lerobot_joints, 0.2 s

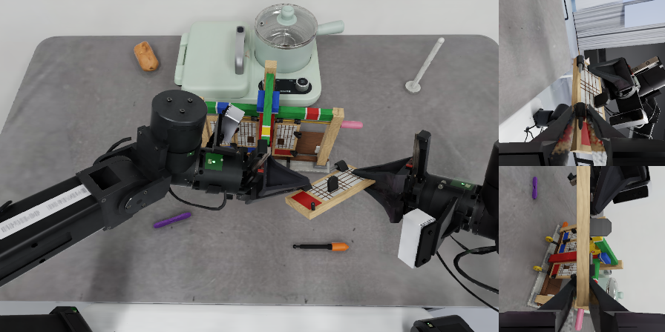R joints 6 44 51 -40 -44 -96, 226 -160 268, 51 74 -44, 51 15 85, 10. L joints -45 79 62 -4 44 -67, 209 -65 277, 0 -96 -28, -11 -28 95, 9. Camera -2 -1 702, 49 1 -87, 1 -100 0
{"right_j1.pos": 6.4, "right_j2.pos": 43.9, "right_j3.pos": 51.0, "right_j4.pos": -39.7, "right_j5.pos": -44.3, "right_j6.pos": -96.0, "right_grip.pos": 11, "left_j1.pos": -44.6, "left_j2.pos": 79.4, "left_j3.pos": 61.5, "left_j4.pos": -3.8, "left_j5.pos": 44.3, "left_j6.pos": -67.2, "left_grip.pos": 10}

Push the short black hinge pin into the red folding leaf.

{"right_j1.pos": 6.4, "right_j2.pos": 43.9, "right_j3.pos": 51.0, "right_j4.pos": -39.9, "right_j5.pos": -44.3, "right_j6.pos": -95.9, "right_grip.pos": 0, "left_j1.pos": -44.7, "left_j2.pos": 79.6, "left_j3.pos": 62.3, "left_j4.pos": -5.6, "left_j5.pos": 44.5, "left_j6.pos": -67.0, "left_grip.pos": 25}
